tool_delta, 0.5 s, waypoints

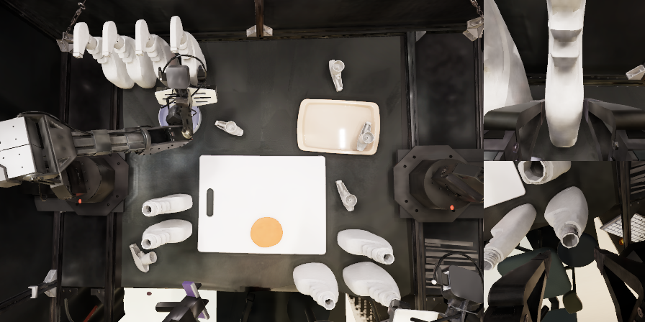R 272 597 -246, -2 100 0, 97 2 -26, 47. L -188 766 298, 0 41 91, 100 -1 1, 38. Camera 856, -7 100 7, 100 7 0

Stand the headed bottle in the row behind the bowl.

R495501515498501500501 L498499502500500500462
